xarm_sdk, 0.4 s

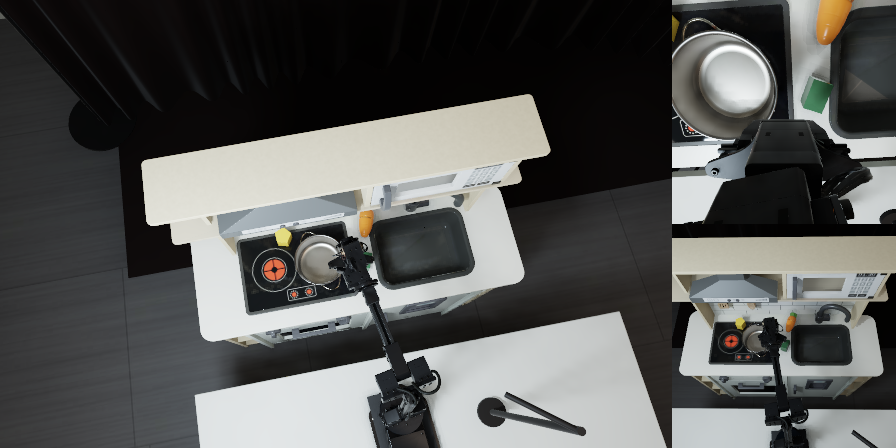R 337 37 157, 1 0 -100, -12 -99 0, 35. Camera 109 130 1308, 28 -7 -96, -25 -97 0
arm.set_servo_cartesian([336.7, 36.8, 157.0, 179.9, -0.3, -7.2])
arm.set_gripper_position(563)

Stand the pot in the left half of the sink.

arm.set_servo_cartesian([350.2, 40.4, 152.8, 179.9, -0.2, -8.7])
arm.set_gripper_position(538)
